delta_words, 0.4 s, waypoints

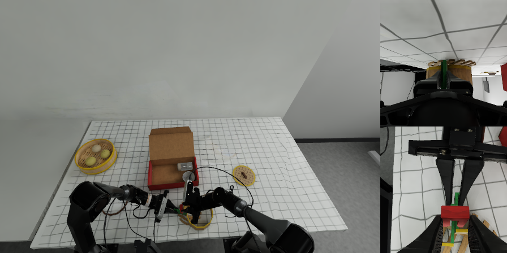R -10 805 248, -66 75 5, 9 1 100, 23. L -56 872 255, 85 50 -17, 20 -1 98, 9. Camera 910, 1 73 68, 100 -2 0

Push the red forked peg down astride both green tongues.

R left 1 down 24 tipaway 1 close 18 L right 0 close 9
